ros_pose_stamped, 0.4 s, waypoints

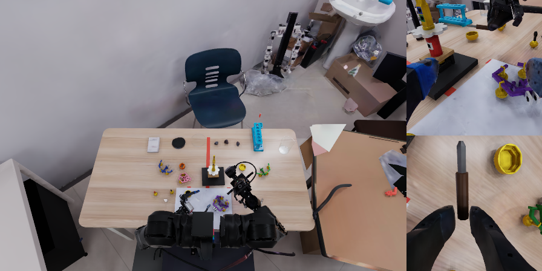R 326 -152 64, 55 -3 -83, 54 -75 38, 9. L 213 30 98, 63 -77 6, -76 -64 -12, 80. Camera -139 9 1249, 53 2 -85, 1 -100 -2
right_pose: {position: {x: 0.3257, y: -0.1517, z: 0.0644}, orientation: {x: 0.897, y: 0.335, z: 0.264, w: 0.115}}
right_gripper: {position: 0.0091}
left_pose: {position: {x: 0.2134, y: 0.0303, z: 0.0982}, orientation: {x: 0.602, y: -0.328, z: 0.675, w: 0.272}}
left_gripper: {position: 0.0797}

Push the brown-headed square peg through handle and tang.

right_pose: {position: {x: 0.3450, y: -0.1346, z: 0.0699}, orientation: {x: 0.774, y: 0.527, z: 0.317, w: 0.150}}
right_gripper: {position: 0.0000}
left_pose: {position: {x: 0.2133, y: 0.0303, z: 0.0981}, orientation: {x: 0.601, y: -0.327, z: 0.676, w: 0.272}}
left_gripper: {position: 0.0801}
